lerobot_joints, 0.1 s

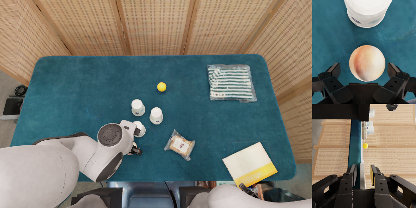R joints -71 59 -28 -131 51 74 26, 88 -423 6, 79 61 1, 0 -1 100, 26. L joints -37 -2 7 -172 2 171 -57, 262 93 41, 0 0 -100, -35 -94 0, 85. Camera 161 -41 851, 37 0 -93, -1 -100 -1
{"right_j1.pos": -71.5, "right_j2.pos": 58.6, "right_j3.pos": -28.2, "right_j4.pos": -130.9, "right_j5.pos": 51.0, "right_j6.pos": 74.3, "right_j7.pos": 26.0, "right_grip.pos": 30, "left_j1.pos": -36.6, "left_j2.pos": -1.6, "left_j3.pos": 6.6, "left_j4.pos": -172.3, "left_j5.pos": 2.4, "left_j6.pos": 170.6, "left_j7.pos": -56.9, "left_grip.pos": 100}

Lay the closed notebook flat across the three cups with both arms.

{"right_j1.pos": -71.4, "right_j2.pos": 58.4, "right_j3.pos": -27.9, "right_j4.pos": -131.2, "right_j5.pos": 51.6, "right_j6.pos": 74.4, "right_j7.pos": 26.2, "right_grip.pos": 1, "left_j1.pos": -36.6, "left_j2.pos": -1.6, "left_j3.pos": 6.6, "left_j4.pos": -172.3, "left_j5.pos": 2.4, "left_j6.pos": 170.6, "left_j7.pos": -56.9, "left_grip.pos": 100}
